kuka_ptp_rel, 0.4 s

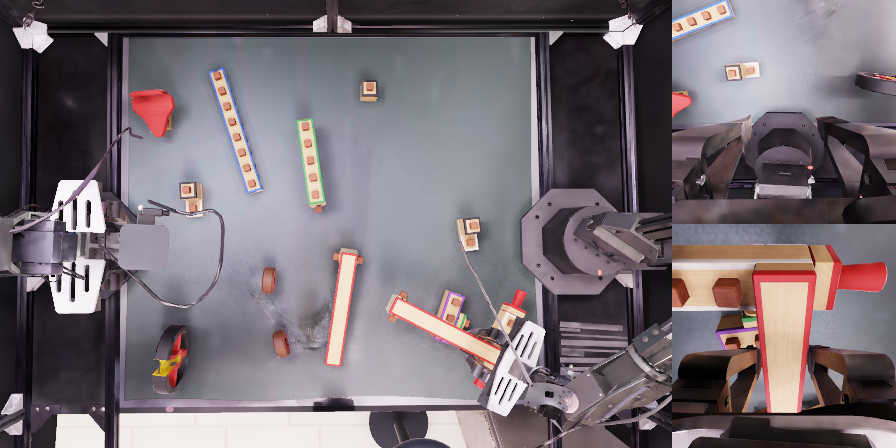R joints 55 -9 42 -24 55 -83, -181 -243 90, 12 32 -94, -89 46 4, 31. L joints -3 -33 23 1 97 -5, -1 285 267, -1 -3 -100, -100 1 1, 54. Camera 0 -1 846, 4 -1 -100, -1 -100 1

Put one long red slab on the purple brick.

R: PTP_REL {A1 2.00, A2 0.01, A3 1.27, A4 -0.83, A5 -1.49, A6 -1.76}
R: GRIP(0.0)
L: PTP_REL {A1 -0.17, A2 0.01, A3 -0.03, A4 0.27, A5 -0.03, A6 -0.12}
